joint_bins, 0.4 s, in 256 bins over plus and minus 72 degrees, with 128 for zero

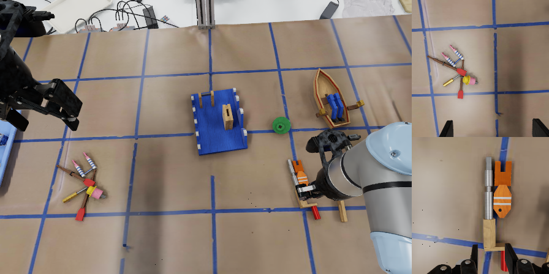R joints 85 -99 140 -131 -86 -13, 339 -250 75, -1 7 -100, 13 -99 -7, 34. L joints -88 -83 -96 -97 92 4, 422 270 334, -11 3 -99, -3 -100 -3, 88. Camera 226 -16 698, 41 4 -91, -2 -100 -5

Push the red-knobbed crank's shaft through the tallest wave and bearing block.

128 128 128 128 128 128 100 128 128 128 128 128 128 255
